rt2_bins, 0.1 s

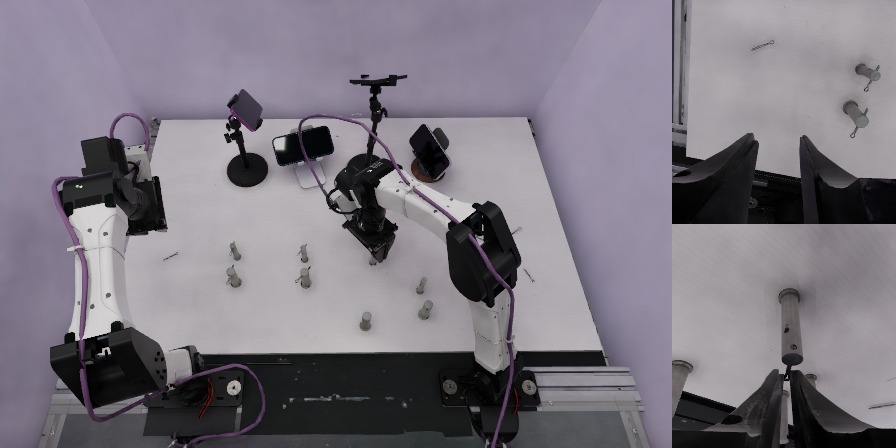R 279 -87 70, 1 -2 -100, 67 -74 2, 5. L 266 372 222, 49 10 -87, 21 -98 0, 30. Camera -183 13 960, 52 0 -85, 0 -100 0

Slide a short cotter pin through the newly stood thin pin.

0 129 128 128 128 128 128 255 128 128 128 128 128 128 166
